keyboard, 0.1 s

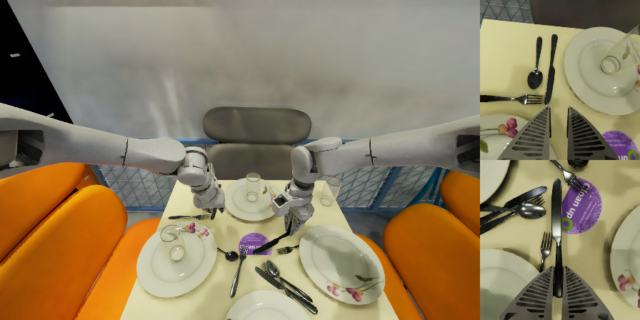R 190 633 436, 0 100 -1, -47 1 88, 14. L -92 609 511, 8 93 35, 100 -9 3, 31. Base. Camera 692, 0 58 81, 100 0 0

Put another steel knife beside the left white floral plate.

R> x4 L> d10 r3 s18 i2 l2 x7
